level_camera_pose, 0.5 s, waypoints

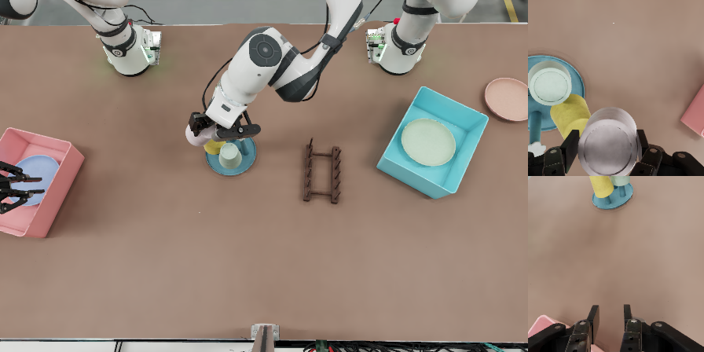R -637 809 269, 51 80 30, 26 19 -95, 28. L -177 790 427, -49 87 -3, -81 -47 -36, 61. Camera 1032, -1 94 34, 100 2 0
R341702317551580530526519405028 L456698357451587497419453464061

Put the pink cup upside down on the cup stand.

R324717314520592533527527408028 L462698367472596491406471480021
